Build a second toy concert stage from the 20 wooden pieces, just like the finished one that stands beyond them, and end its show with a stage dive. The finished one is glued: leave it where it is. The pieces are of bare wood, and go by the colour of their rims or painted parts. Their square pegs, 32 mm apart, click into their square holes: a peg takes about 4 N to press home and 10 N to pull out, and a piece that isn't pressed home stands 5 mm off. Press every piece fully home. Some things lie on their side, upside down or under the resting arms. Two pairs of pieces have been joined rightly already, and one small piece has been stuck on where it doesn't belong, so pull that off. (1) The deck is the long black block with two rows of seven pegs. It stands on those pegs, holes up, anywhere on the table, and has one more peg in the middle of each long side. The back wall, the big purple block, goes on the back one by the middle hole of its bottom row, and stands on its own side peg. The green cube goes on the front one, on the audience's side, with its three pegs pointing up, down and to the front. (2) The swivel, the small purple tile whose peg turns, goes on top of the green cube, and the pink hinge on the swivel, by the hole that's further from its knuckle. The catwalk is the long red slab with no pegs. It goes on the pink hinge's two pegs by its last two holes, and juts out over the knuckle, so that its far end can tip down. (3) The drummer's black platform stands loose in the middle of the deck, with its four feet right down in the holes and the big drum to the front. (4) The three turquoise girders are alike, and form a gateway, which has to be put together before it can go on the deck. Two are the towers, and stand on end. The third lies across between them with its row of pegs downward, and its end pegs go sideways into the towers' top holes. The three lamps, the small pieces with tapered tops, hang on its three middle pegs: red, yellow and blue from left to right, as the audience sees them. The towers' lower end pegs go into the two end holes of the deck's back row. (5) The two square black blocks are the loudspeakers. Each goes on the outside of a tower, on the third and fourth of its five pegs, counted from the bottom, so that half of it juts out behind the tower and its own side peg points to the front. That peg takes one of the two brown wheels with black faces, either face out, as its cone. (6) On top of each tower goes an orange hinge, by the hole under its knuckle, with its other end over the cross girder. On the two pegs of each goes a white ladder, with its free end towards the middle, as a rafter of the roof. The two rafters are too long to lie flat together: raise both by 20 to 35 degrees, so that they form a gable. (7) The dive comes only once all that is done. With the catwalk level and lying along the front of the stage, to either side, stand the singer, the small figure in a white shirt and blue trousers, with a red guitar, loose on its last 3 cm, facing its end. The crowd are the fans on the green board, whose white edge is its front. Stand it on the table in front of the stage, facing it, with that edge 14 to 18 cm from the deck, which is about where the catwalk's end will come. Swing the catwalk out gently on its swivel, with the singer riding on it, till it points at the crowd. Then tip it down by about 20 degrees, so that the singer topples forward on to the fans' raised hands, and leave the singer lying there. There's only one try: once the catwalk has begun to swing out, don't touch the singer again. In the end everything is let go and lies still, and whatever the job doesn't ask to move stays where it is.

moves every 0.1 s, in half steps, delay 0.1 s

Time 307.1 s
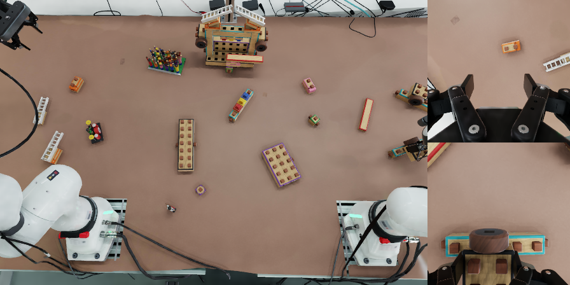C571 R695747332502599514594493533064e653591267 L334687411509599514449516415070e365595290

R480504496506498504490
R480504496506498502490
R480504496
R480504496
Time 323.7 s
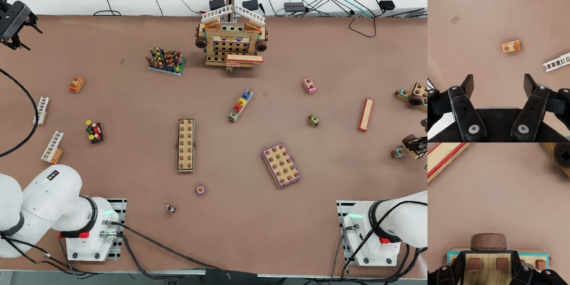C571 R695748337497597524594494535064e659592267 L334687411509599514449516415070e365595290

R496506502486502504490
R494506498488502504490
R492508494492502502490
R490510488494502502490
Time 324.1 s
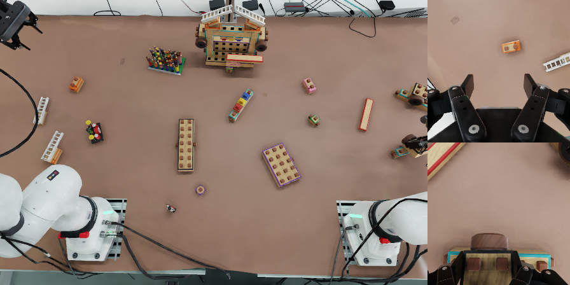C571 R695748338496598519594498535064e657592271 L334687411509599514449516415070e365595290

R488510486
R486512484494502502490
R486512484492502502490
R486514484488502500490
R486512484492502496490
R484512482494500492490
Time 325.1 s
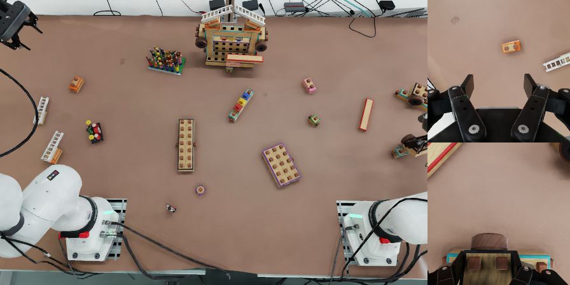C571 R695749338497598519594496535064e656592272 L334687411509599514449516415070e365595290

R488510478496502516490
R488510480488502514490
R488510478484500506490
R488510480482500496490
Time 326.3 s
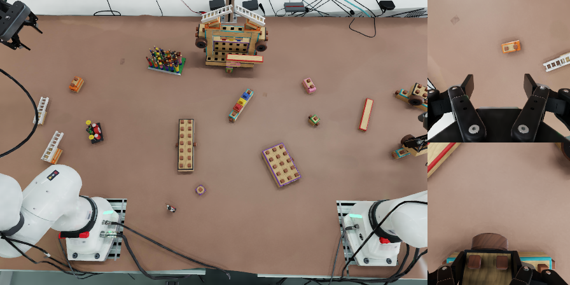C571 R695749339496599516594498534064e656592274 L334687411509599514449516415070e365595290

R500502492
R500500492
R500500492
R500500492
R500500492
R500500492
R500500492
R498500492
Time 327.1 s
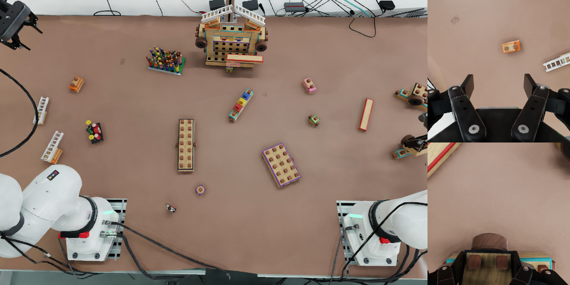C571 R695749338496599516594498534064e657592274 L334687411509599514449516415070e365595290

R494500496
R492500498
R490500498
R490500498
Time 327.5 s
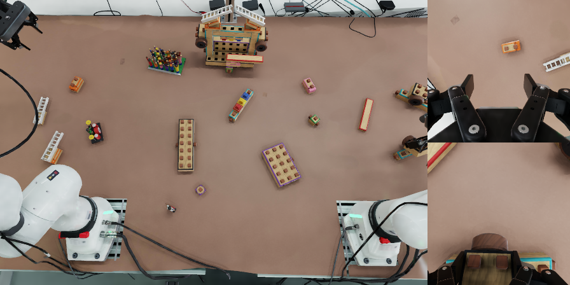C571 R696749338496599516594498534064e657592274 L334687411509599514449516415070e365595290

R490500498
R490486498
R492474498
R490462502504504504490
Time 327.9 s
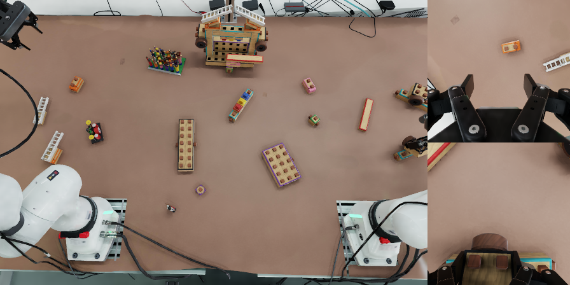C571 R696750337497599515593497536064e657592273 L334687411509599514449516415070e365595290

R488450514506506506490
R484448524508506506490
R484450526508504506490
R482460524508504506490
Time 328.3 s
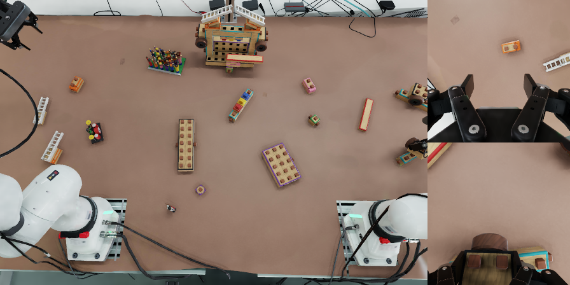C571 R697746335497599514593498535064e657591267 L334687411509599514449516415070e365595290

R484470522506504506490
R484478520506504504490
R484482518504502504490
R484482518
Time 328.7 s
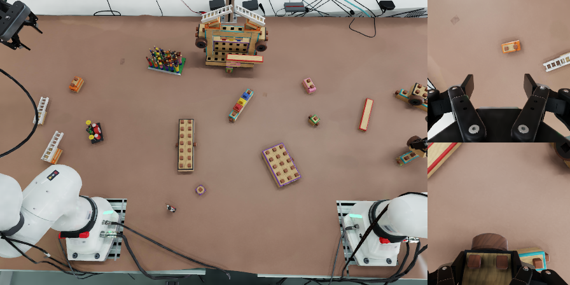C571 R697744335496599515594498535064e657591262 L334687411509599514449516415070e365595290

R484482518
R488484516
R492486512
R498492506
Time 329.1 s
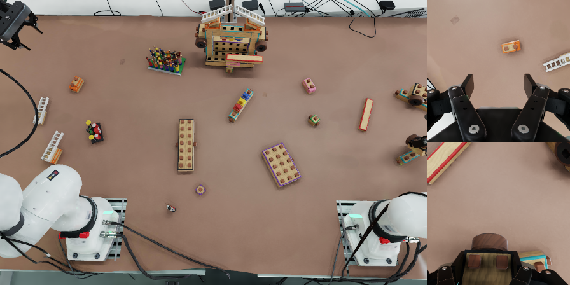C571 R695743337495599517594499535064e657591261 L334687411509599514449516415070e365595290

R500496502
hold
hold
R502504498
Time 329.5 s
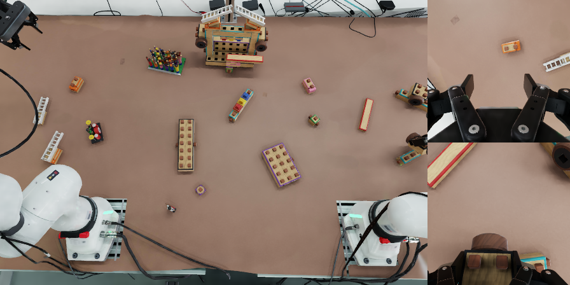C571 R694742338495598518594499534064e657591259 L334687411509599514449516415070e365595290

R502504498
R502504498
R502504498
R502504498
R502504498
R502504498
R504502496494514500490
R508502494488530500490
R512500492482550498490
R520500492476564496490
R526502492474574492490
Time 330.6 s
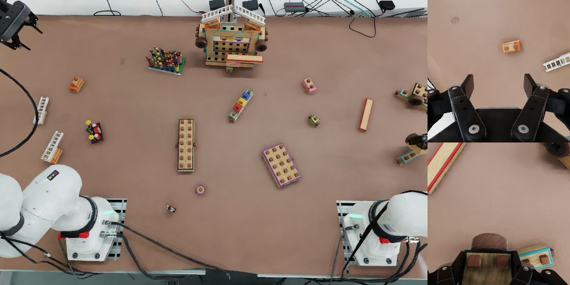C571 R693741337497599513599502513064e655591260 L334687411509599514449516415070e365595290

R530504492472580490490
R530508492472582488490
R530510492472584486490
R530510494474584484490
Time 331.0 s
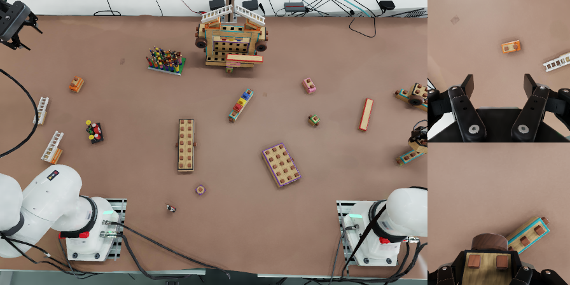C571 R695740335503600502597498475064e652590263 L334687411509599514449516415070e365595290

R528510496474584480490
R526510498476582478490
R524510498478582476490
R524510500480580472490
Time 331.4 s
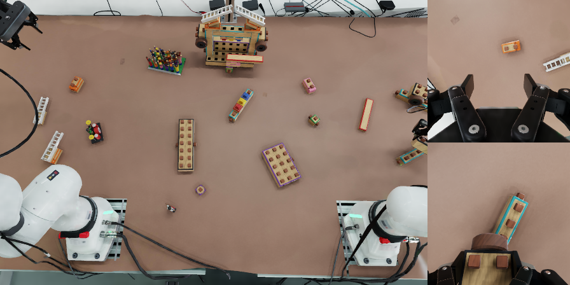C571 R697739333510599487575484436064e651590269 L334687411509599514449516415070e365595290

R524510500482580470490
R522510500482580466490
R522510500484578464490
R520510502486578462490
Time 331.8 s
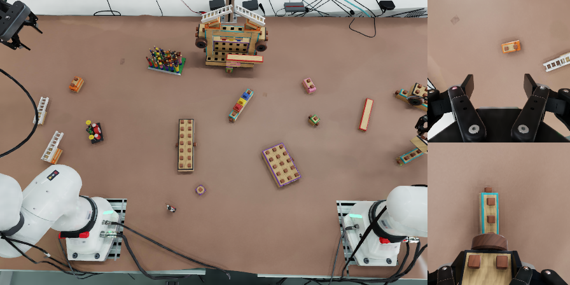C571 R700738332517594472531468411064e651591275 L334687411509599514449516415070e365595290

R520512504486576460490
R518512504488574458490
R516512504488572454490
R514512506488570452490
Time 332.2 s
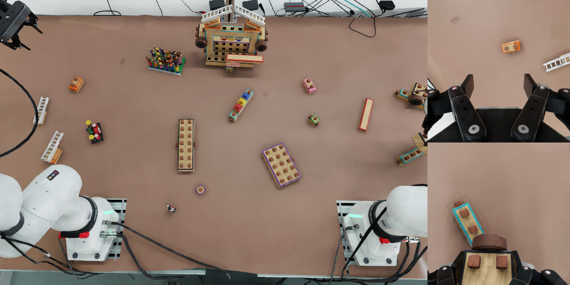C571 R702738330522589461490462408064e651592281 L334687411509599514449516415070e365595290

R512512506488570450490
R512510508490568446490
R514512508492566444490
R512512506492562442490
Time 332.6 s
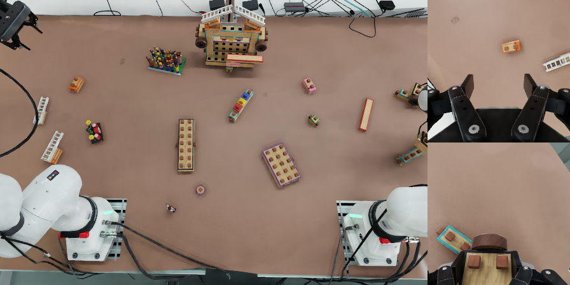C571 R703737329527581448447468422064e651594288 L334687411509599514449516415070e365595290

R512512506492558442490
R512514506494550446490
R512514506494542450490
R512526506494530462490
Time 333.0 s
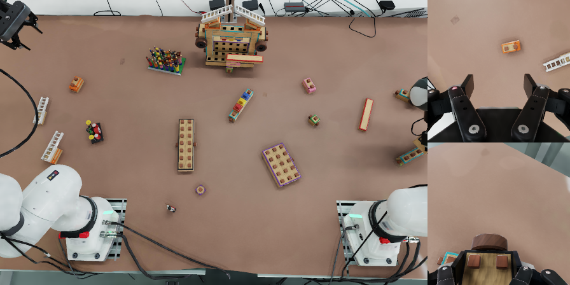C571 R705737328532571438416490446064e651598297 L334687411509599514449516415070e365595290

R512538504494522472490
R512534504494512484490
R510526504494506492490
R508518506496500496490
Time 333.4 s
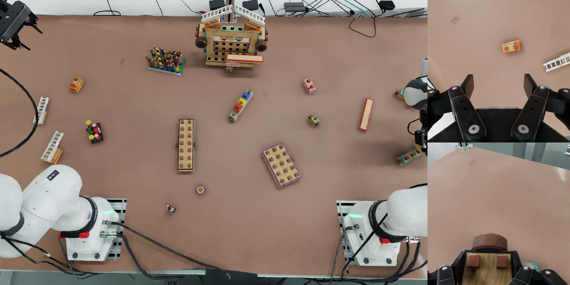C571 R705740328533567434411499455064e651600302 L334687411509599514449516415070e365595290

R504512506
R502510506
R502510506
R502510506
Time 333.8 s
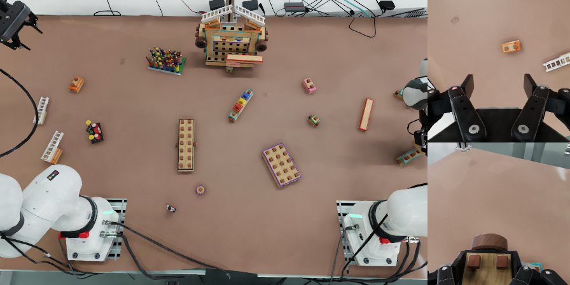C571 R706740328533567434410500455064e651601303 L334687411509599514449516415070e365595290

R502510504
R502508504
R502506502
hold
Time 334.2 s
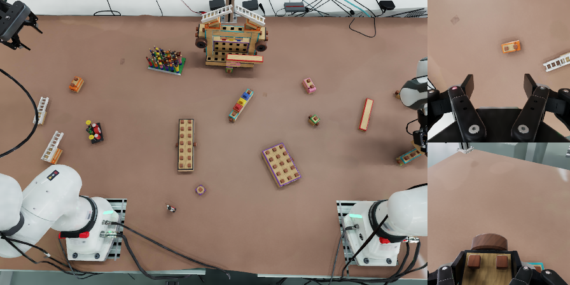C571 R706741329534566433411500454064e650602305 L334687411509599514449516415070e365595290

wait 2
R496498500
R496498500
R496498498
R496498498
R496498498
R496498498
R496498498
R496504498498500500490
R496510498498500498490
R496514500496500496490
R494520500496500494490
R496524500496500494490
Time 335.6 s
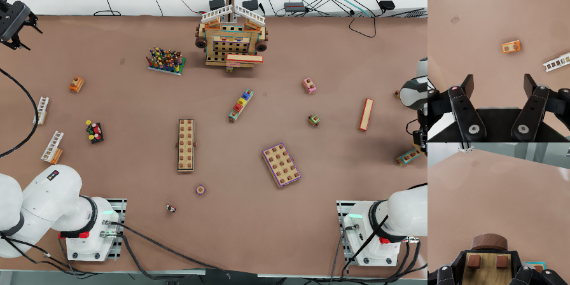C571 R706742329535566433411500454064e650602306 L334687411509599514449516415070e365595290

R496524500496500494490e484520534
R498522500496502494490e482518532
R500520500498502494490
R498516500498504494490
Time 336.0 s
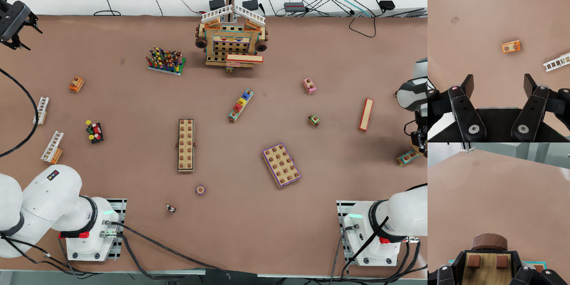C571 R706744329536564433412500453064e649603308 L334687411509599514449516415070e365595290

R498514500498504496490
R498512500500504496490
R498510500500506496490
R498510500500506496490
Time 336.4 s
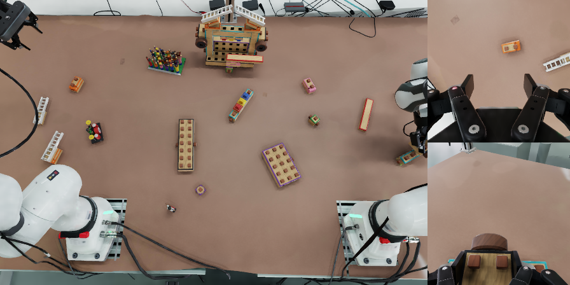C571 R706745329537564433412501453064e648604309 L334687411509599514449516415070e365595290

R498510500
R500508502
R500504504
R500502504
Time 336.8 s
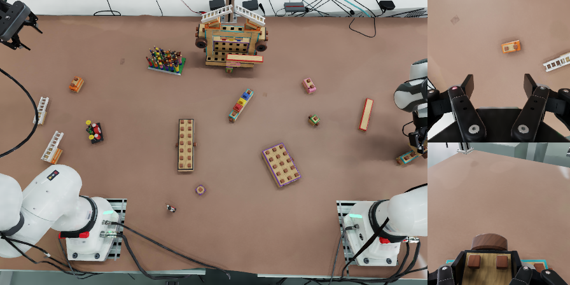C571 R706745328536563432411502455064e648605310 L334687411509599514449516415070e365595290

R500502504
hold
hold
hold
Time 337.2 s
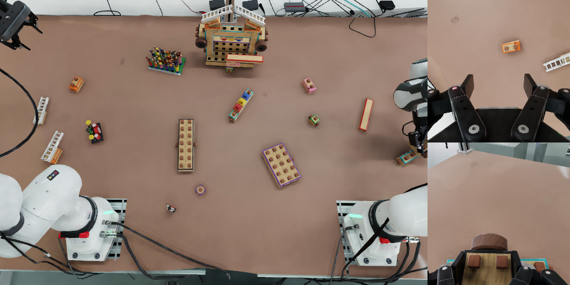C571 R706745329536563432411502455064e648605311 L334687411509599514449516415070e365595290

R500504500
R502504500
R504504498
R506504498
R508504498
R512504496e488506508
R514506496e486506510
R516506494
R514506494
R512506492498496504490
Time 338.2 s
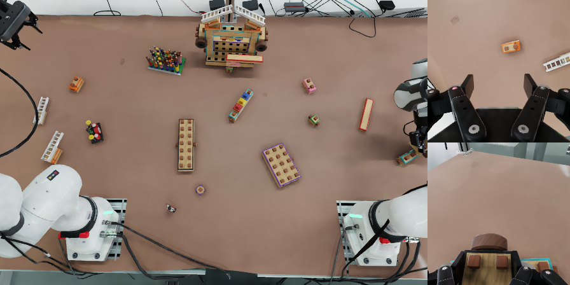C571 R708746329537563432410504456064e646606312 L334687411509599514449516415070e365595290

R510504492498496504490
R510500492498496506490
R510500492498496504490e490502502
R508500492498496504490e490502502
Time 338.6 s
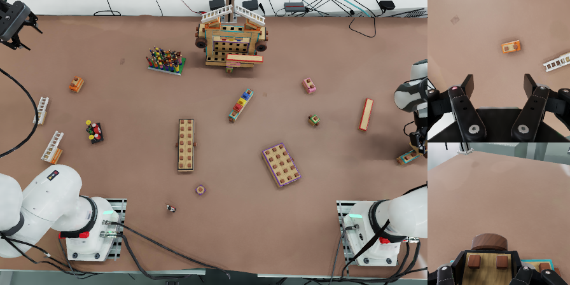C571 R708746329537563432410504456064e646606312 L334687411509599514449516415070e365595290

R506500492498496504490
R502500492498496506490
R500500492498496506490
R500500492
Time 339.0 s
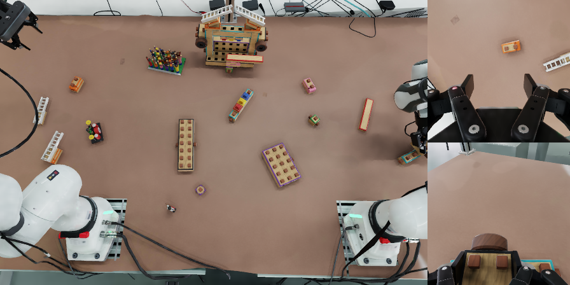C571 R709746329537563432411504455064e645606313 L334687411509599514449516415070e365595290

R500500492
R498500492
R496500494
R494500494
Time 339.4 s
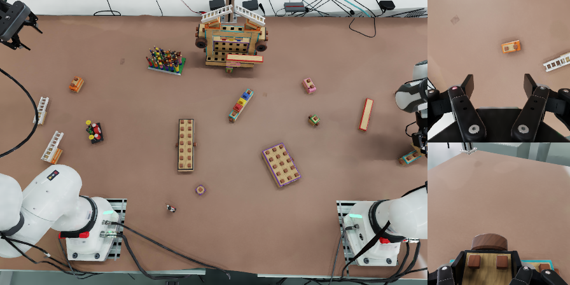C571 R710746328537563432411502454064e645606313 L334687411509599514449516415070e365595290

R494500494
R494498494
R494498496
R494500496
R498500498502502506490
R500502500506502510490
R502504500508502514490
R502504500510502516490
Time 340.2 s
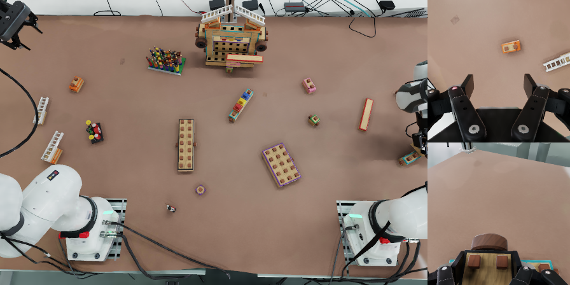C571 R710746328536564432411501454064e645606313 L334687411509599514449516415070e365595290

R502506500510502514490
R500508500510502512490
R498508502510502508490
R496508502508500506490
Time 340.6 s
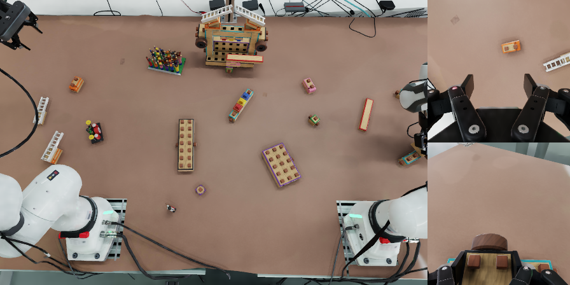C571 R710747328532567433411497454064e646606312 L334687411509599514449516415070e365595290

R496510502508500504490e498496496
R496510502506500504490e496498498
R494510502502500502490
R494508504498500500490
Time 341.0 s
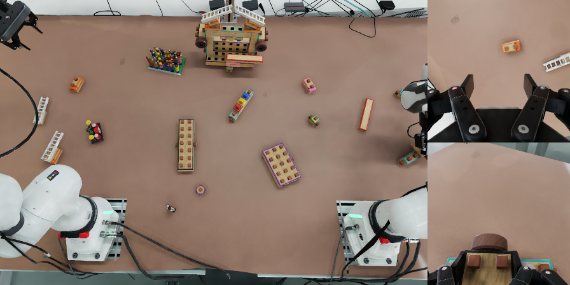C571 R710747328531568434411496454064e646605311 L334687411509599514449516415070e365595290

R494508502502502496490
R494508502506502492490
R494510502510502496490
R494510502514500502490
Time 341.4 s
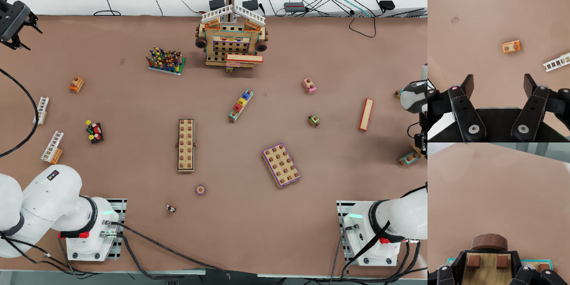C571 R710747328532568434411498454064e645605311 L334687411509599514449516415070e365595290

R496510502512500508490
R496510502508502514490
R496506504500502514490
R496506504492502510490
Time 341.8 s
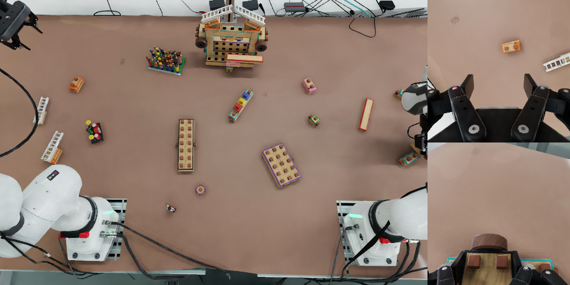C571 R710748327531570436411496454064e645605311 L334687411509599514449516415070e365595290

R496504506490502500490e490520528
R496504506488502492490
R496506506494502490490
R498508508502502486490
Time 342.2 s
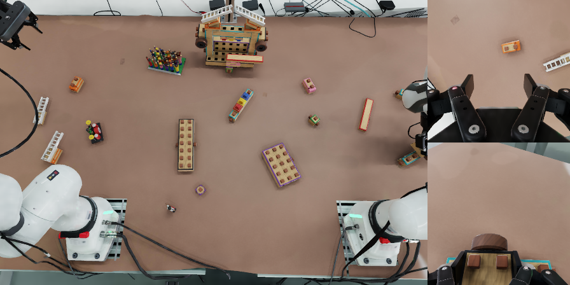C571 R709747327530569434412494454064e645605311 L334687411509599514449516415070e365595290

R502510508504502492490
R502510506504502498490
R506510506
R508510506
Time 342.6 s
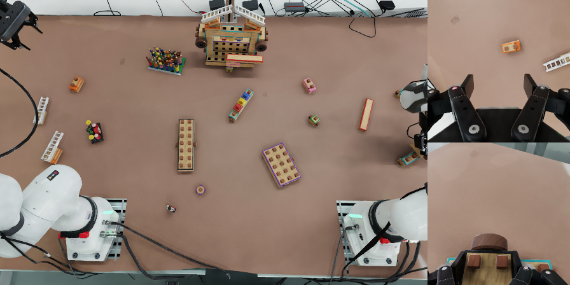C571 R709747327530569434411495454064e644605311 L334687411509599514449516415070e365595290

R508510506
R508508506
R508508506
R508508506e496506508
R508508506e494506508
R508508506
R508508506
R508506508
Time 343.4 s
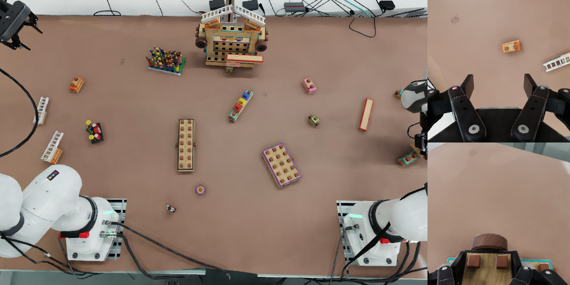C571 R709747327529570434411495455064e644605311 L334687411509599514449516415070e365595290

R508506508
R508508508
R508508508
R508508508
R508508508
R508508508
R508506508
R502504504
R498500500
R496502500
R496504498
R494506498
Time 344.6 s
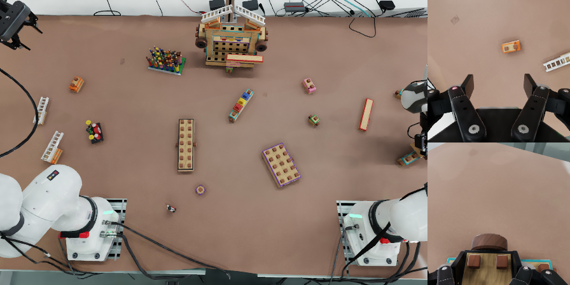C571 R709747327530570435411495455064e644605311 L334687411509599514449516415070e365595290

R494508498
R494508498502500498490
R492508498504500496490
R494508498508500500490
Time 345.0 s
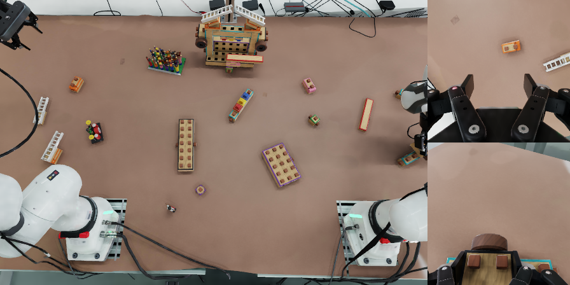C571 R709748327530570435411496455064e644605311 L334687411509599514449516415070e365595290

R494508498508500506490
R494504498502500508490
R494500500494500508490
R492500500490500504490
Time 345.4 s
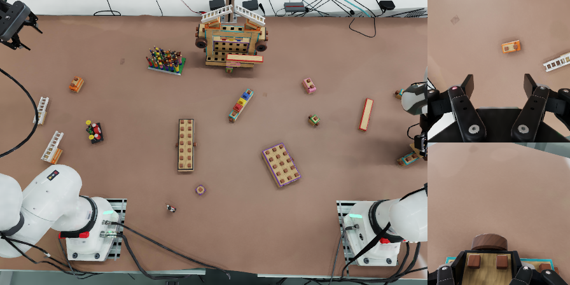C571 R709749327529571436411496454064e644605311 L334687411509599514449516415070e365595290

R492498502484500500490
R490500500488500494490
R492500502490500488490
R492500500498500488490e478506508
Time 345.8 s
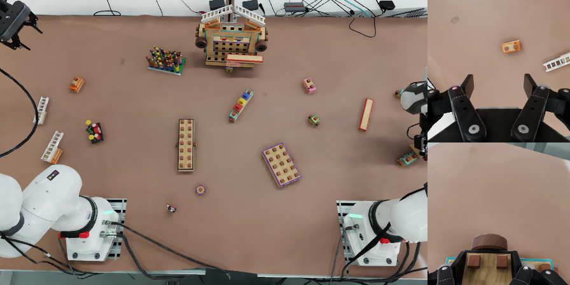C571 R709749327529570435411495455064e643605312 L334687411509599514449516415070e365595290

R494500500506500490490e482496494
R496502498508500496490
R498502498508502504490
R496502500502502504490
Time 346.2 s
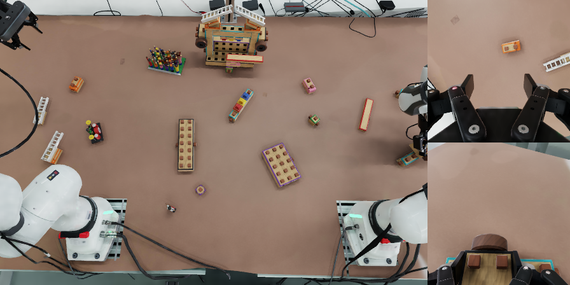C571 R709748327531570436411497454064e641605312 L334687411509599514449516415070e365595290

R496502500498502502490
R498500502
R500500502
R500500502
R502498504
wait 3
R502498504
R502498504
R502498504
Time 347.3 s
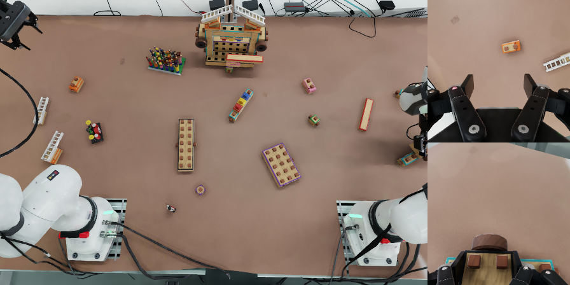C571 R709749327530571436411496454064e641605312 L334687411509599514449516415070e365595290

R500498504
R500498504
R500498504
R500498504
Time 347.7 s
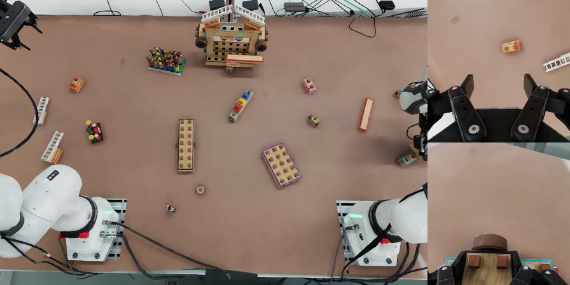C571 R709749327530570435411496455064e642606312 L334687411509599514449516415070e365595290

hold
hold
hold
hold
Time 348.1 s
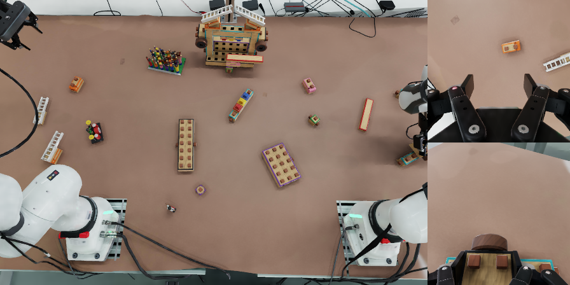C571 R709749327530570435411495454064e642606313 L334687411509599514449516415070e365595290

hold
R500498498500500500519
R500498498500500500519
R500498498500500500519
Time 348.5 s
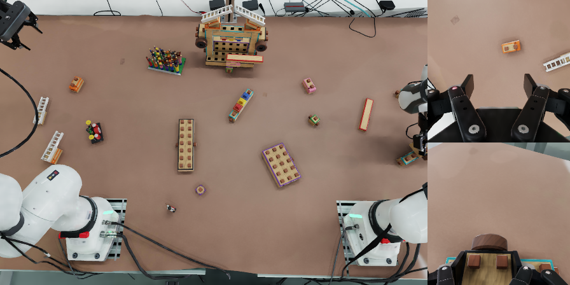C571 R709749327530570435411495454068e641606313 L334687411509599514449516415070e365595290

R500498498500500500514
hold
hold
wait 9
R492476516 L526502490496492500518
